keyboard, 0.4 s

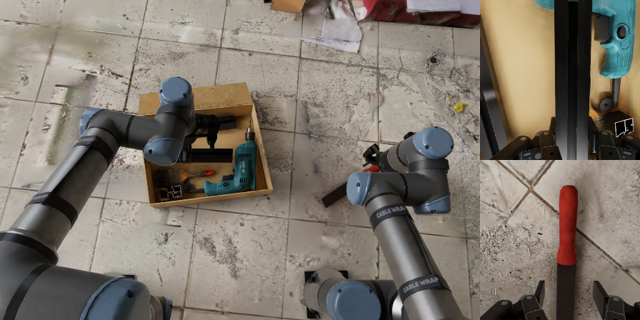R 472 974 220, 0 100 0, 55 0 -84, 60. L -104 983 273, 0 98 -20, 1 -20 -98, 38. Camera 1069, 6 97 25, 100 -6 0

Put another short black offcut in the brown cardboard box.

R> x1 L> f24 x38
